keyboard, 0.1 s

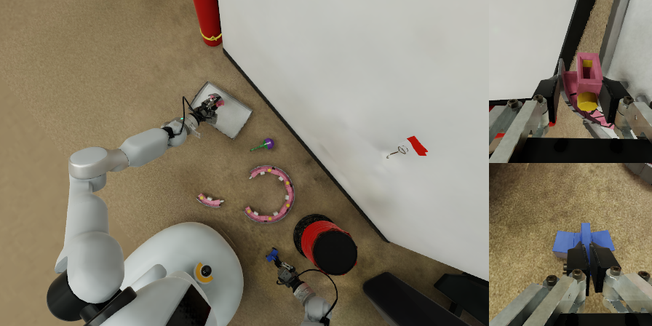R 152 1206 -401, -51 74 44, 65 0 76, 8. L -123 1126 371, 57 51 65, -14 83 -53, 39. Camera 1267, 0 100 6, 100 0 0

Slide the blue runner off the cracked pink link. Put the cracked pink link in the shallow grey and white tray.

R> x8 L> d2 f2 s3 i1 e2 j3 x22
